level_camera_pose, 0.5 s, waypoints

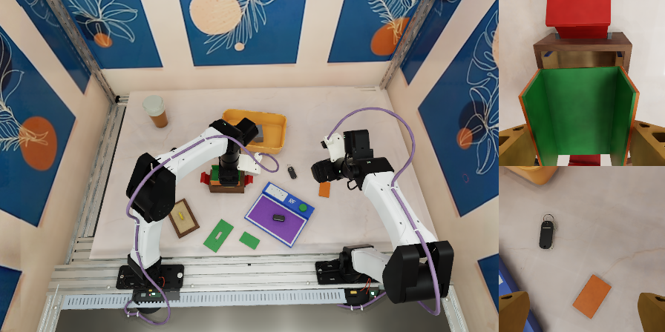R 235 809 470, -21 82 53, 94 1 35, 74. L -82 870 483, -7 99 9, -2 9 -100, 61. Camera 961, -2 86 51, 100 2 0
R559702367479582553594501535074 L479717371493599509498509400061

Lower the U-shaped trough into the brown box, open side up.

R559702367479582553594501535075 L480719372492599508498508400056
